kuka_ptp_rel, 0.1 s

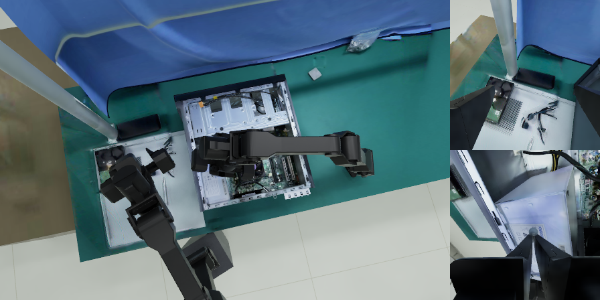R joints 59 120 118 -63 -15 97, 222 138 178, -1 47 -88, -58 -72 -38, 1. L joints -1 71 74 -43 0 0, 357 309 278, 77 0 -64, 0 -100 0, 86. Camera 134 168 1140, 13 -10 -99, -52 -85 1

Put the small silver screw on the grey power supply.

R: PTP_REL {A1 0.00, A2 -0.23, A3 -0.86, A4 0.66, A5 0.00, A6 0.00}
R: GRIP(0.0)
